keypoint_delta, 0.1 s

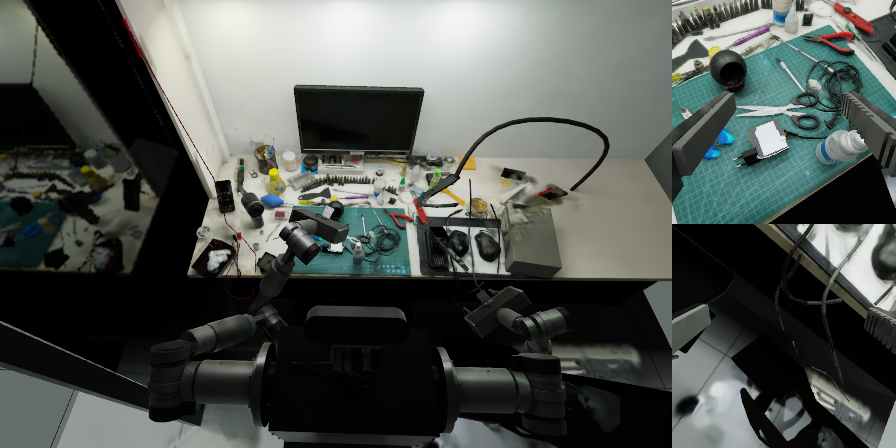R 432 1069 446, 1 82 57, 82 -34 47, 92. L -8 966 681, 39 70 59, 86 -4 -51, 65. Camera 1200, -1 82 57, 100 1 0

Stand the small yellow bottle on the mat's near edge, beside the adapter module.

R500500500499500500499500500 L454547538483505515483505495
